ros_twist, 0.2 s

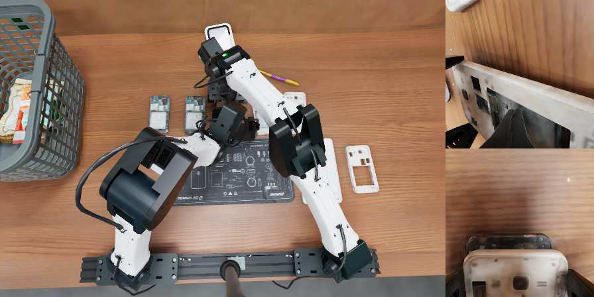R 487 4 21, 22 -3 -98, -5 -100 2, 69. L 424 9 16, 69 -15 -70, -70 8 -71, 0. Camera 63 32 783, 32 -1 -95, -3 -100 0

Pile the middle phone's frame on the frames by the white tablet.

right_twist: {linear: {x: 0.002, y: 0.001, z: -0.001}, angular: {x: 0.00, y: 0.03, z: 0.00}}
right_gripper: {position: 0.058}
left_twist: {linear: {x: 0.000, y: -0.003, z: -0.001}, angular: {x: 0.00, y: -0.02, z: 0.00}}
left_gripper: {position: 0.000}
